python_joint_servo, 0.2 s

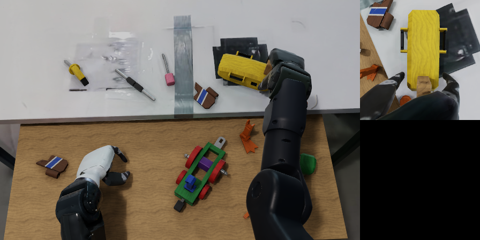R joints -65 -1 -39 56 -107 8 34, 655 -210 46, 7 24 -97, 95 -30 -1, 70, tips 0 89 173, 2 175 185, -13 98 116, -31 103 119, -51 105 116. L joints -14 -8 14 -12 81 11 -55, 425 130 -38, 21 -67 -71, 95 31 -1, 26, tips 36 92 174, 37 137 184, 37 94 119, 53 96 115, 70 102 112. Camera 126 -17 905, 42 2 -91, 4 -100 0
right.servo_j([-1.131, -0.012, -0.677, 0.979, -1.862, 0.148, 0.589])
right.gripper.move(0.070)
right.move_thumb(0.000, 0.089, 0.173)
right.move_index(0.002, 0.175, 0.185)
right.move_middle(-0.013, 0.098, 0.116)
right.move_ring(-0.031, 0.103, 0.119)
right.move_little(-0.051, 0.105, 0.116)
left.servo_j([-0.251, -0.131, 0.252, -0.213, 1.415, 0.193, -0.954])
left.gripper.move(0.026)
left.move_thumb(0.036, 0.092, 0.174)
left.move_index(0.037, 0.137, 0.184)
left.move_middle(0.037, 0.094, 0.119)
left.move_ring(0.053, 0.096, 0.115)
left.move_little(0.070, 0.102, 0.112)

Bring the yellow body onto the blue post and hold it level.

right.servo_j([-1.123, -0.010, -0.677, 0.964, -1.860, 0.150, 0.586])
right.gripper.move(0.031)
right.move_thumb(0.000, 0.093, 0.172)
right.move_index(0.001, 0.165, 0.187)
left.gripper.move(0.030)
left.move_thumb(0.037, 0.092, 0.174)
left.move_index(0.037, 0.136, 0.184)
left.move_little(0.070, 0.102, 0.111)
